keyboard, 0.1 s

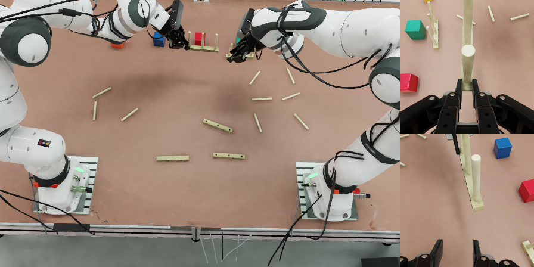R 143 964 768, -58 81 13, 33 9 94, 40. L -41 975 827, 62 79 -7, -9 -1 -100, 17. Camera 1169, 1 91 40, 100 -2 0

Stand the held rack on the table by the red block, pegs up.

R> d3 f5 s6 k1 e3 l1 L> a2 f9 w11 q1 x17
